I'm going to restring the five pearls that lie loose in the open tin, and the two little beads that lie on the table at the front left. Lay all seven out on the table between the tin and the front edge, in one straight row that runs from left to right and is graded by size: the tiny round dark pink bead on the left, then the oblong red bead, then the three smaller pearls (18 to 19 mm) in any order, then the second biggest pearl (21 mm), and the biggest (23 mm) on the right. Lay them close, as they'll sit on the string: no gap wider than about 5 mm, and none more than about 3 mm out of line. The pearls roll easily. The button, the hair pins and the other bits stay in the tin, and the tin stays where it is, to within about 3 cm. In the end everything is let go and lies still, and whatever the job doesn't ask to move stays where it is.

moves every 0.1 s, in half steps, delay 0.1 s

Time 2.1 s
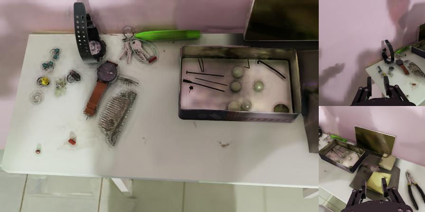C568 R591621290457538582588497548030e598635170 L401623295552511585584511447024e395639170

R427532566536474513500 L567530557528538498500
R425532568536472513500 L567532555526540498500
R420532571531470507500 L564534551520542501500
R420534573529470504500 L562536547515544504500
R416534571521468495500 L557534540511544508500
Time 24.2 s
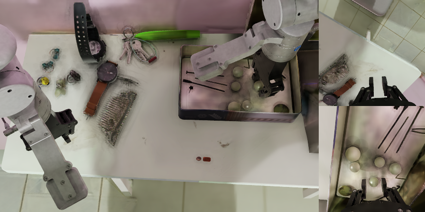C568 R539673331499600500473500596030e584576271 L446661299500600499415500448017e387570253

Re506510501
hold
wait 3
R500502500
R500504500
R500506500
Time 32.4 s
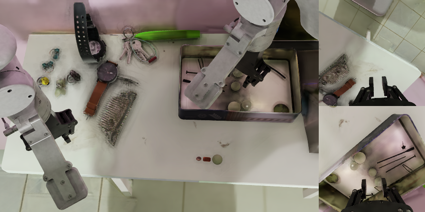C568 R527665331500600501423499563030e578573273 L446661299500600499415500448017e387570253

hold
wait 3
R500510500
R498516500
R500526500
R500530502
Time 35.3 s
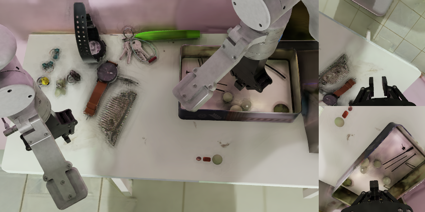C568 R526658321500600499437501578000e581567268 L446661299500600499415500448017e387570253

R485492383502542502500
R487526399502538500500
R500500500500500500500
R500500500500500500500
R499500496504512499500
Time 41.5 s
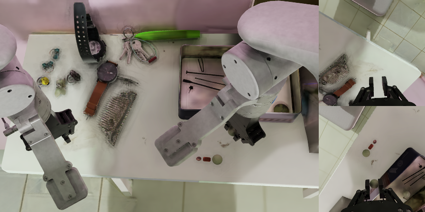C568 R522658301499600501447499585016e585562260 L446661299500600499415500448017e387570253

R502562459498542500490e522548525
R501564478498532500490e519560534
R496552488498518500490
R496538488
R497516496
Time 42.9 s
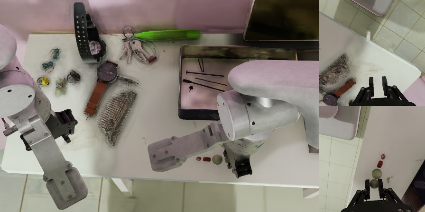C568 R522674294500600501474499597016e588571266 L446661299500600499415500448017e387570253

hold
hold
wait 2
R498500500500500502514
R500500500500500502514
R500500500500500500512
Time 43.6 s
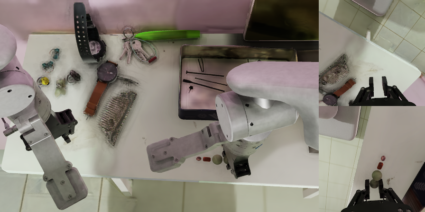C568 R522675294500600501474499597022e588572266 L446661299500600499415500448017e387570253

hold
hold
hold
hold
R500478502500496500500
R500454502500494500500
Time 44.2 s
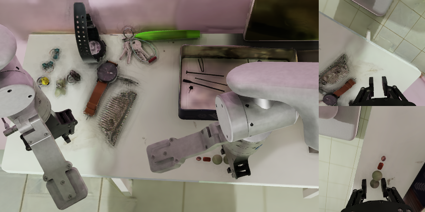C568 R522674293500600500473500596029e588571266 L446661299500600499415500448017e387570253

R505430521502474502500
R510420537502456502500
R521436558504450499500
R526458567504450499500
R529482571502450500500
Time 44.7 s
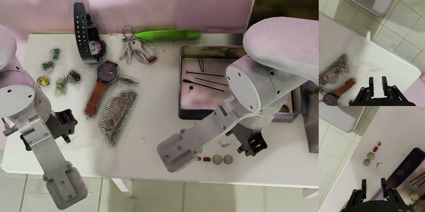C568 R524659300499600500443499582029e588564261 L446661299500600499415500448017e387570253

R529494573500450500500
R531504572498454498500
R529506573500458498500
R522510555500474500500
R516514538498488500500
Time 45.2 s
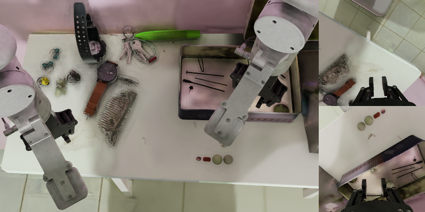C568 R531658318499600501415499552029e587567264 L446661299500600499415500448017e387570253

R509512519
R505508505
hold
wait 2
R499526496500492500500
R497550492500486500500
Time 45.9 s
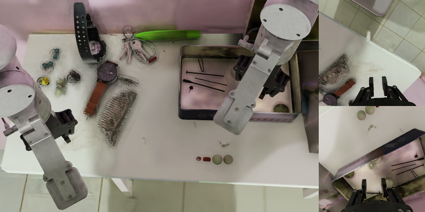C568 R532660322499600501412499548029e586570266 L446661299500600499415500448017e387570253

R496568488498490498500
R499570492
R499552494
R501534494
R500516498500500500472
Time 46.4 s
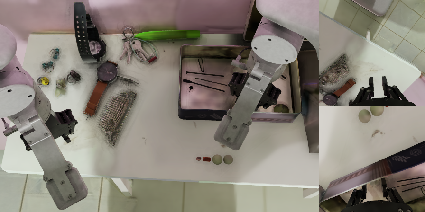C568 R532673321499600500410499543029e585574270 L446661299500600499415500448017e387570253

R500506498500500500472e506510501
R500502498500500500483e506508501
R498502498500500502485
R500500498500500500485
R500500498500500500485
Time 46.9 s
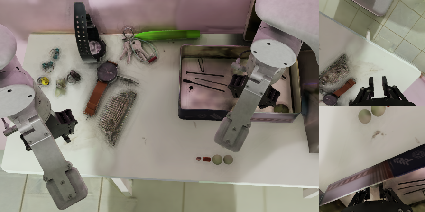C568 R532674321499600500410499543016e586575270 L446661299500600499415500448017e387570253

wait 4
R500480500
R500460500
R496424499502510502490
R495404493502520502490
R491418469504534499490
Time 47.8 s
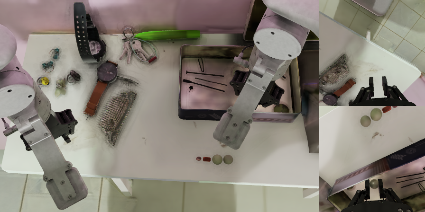C568 R532665319499600499412500548011e587572267 L446661299500600499415500448017e387570253

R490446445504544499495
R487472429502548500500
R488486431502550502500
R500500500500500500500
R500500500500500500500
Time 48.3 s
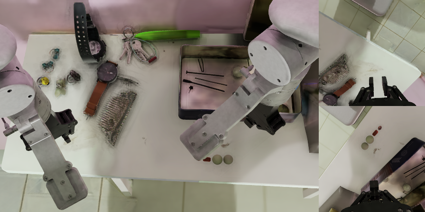C568 R529656306499600500434500575000e591565259 L446661299500600499415500448017e387570253

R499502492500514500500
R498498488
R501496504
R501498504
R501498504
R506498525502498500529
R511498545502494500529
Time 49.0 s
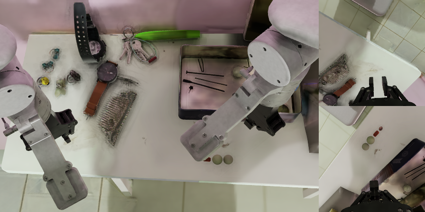C568 R529657306499600500436500577003e590566260 L446661299500600499415500448017e387570253

R515502562500490500523
R517506574500486500505
R515516558500490500500
R509524533
R504518514e485498510
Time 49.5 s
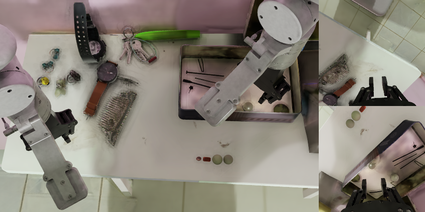C568 R533658320499600501429498571028e587568264 L446661299500600499415500448017e387570253

R501508504e488494504
hold
hold
hold
R498508500500484500500
R498516498500470500500
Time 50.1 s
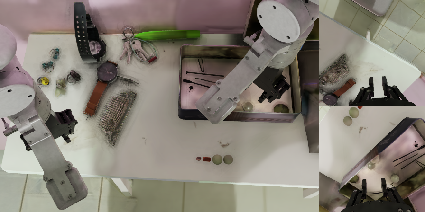C568 R533660321499600501428499569028e586568265 L446661299500600499415500448017e387570253

R497524494500460500500
R497528494498456500500
R499538492498462500500
R499546496500470500500
R499548494498484498500
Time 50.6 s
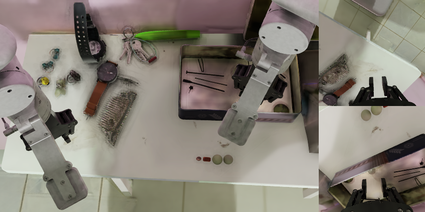C568 R532666321499600502409498541028e586571267 L446661299500600499415500448017e387570253

R501546494
R499536496
R501526496e507522507
R500514498500500500472e509516505
R499508496498500502472
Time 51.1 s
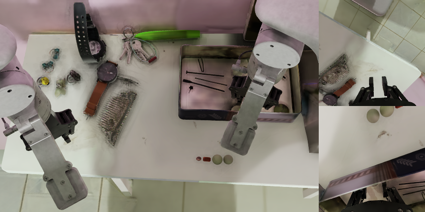C568 R533674321500600501407500537023e586575270 L446661299500600499415500448017e387570253

R500502498498500500483
R500502498500500500485
R500502498500500500485
R498502498500500500485
hold
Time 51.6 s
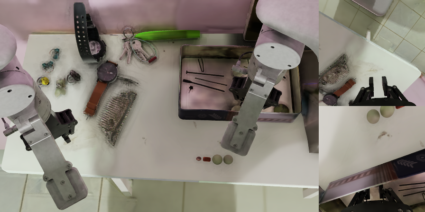C568 R533674321500600501407499537016e586575269 L446661299500600499415500448017e387570253

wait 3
R500480498
R500458498
R497422496502510502490
R497402490502522502490
R494418471504538499490
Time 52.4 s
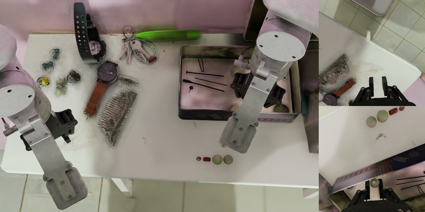C568 R532668319500600499408500540016e587573268 L446661299500600499415500448017e387570253

R488446449504548499490
R488474435502550500490
R489488437502550500490
R489504437502550500490e508480474
R489514439502550500490e507486481
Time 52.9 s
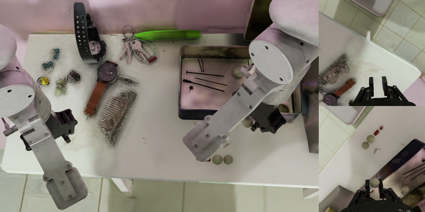C568 R529657304499600500437500578016e591566259 L446661299500600499415500448017e387570253

R494536448502550498490
R494556458502550498490
R496560472500538500490
R500556484498526500490e512550527
R501542494498514500490e509542523
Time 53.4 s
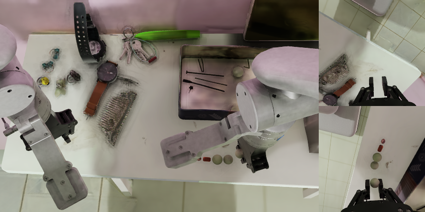C568 R527668294500600502473499596016e592568260 L446661299500600499415500448017e387570253

R497534496
R498516500
R500504502
R501498504
R501498504
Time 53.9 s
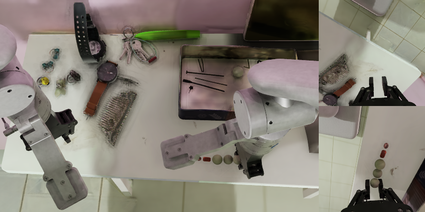C568 R527674293500600500477500597016e593573263 L446661299500600499415500448017e387570253

R501498504
R501498504
hold
R500502502
R500506502
R500508500
R502506498
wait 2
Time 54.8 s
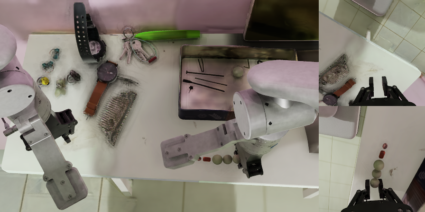C568 R527674294500600501477499597016e593574263 L446661299500600499415500448017e387570253

hold
hold
R500502498500500500517
R500502500500500500517
R500500500500498500514
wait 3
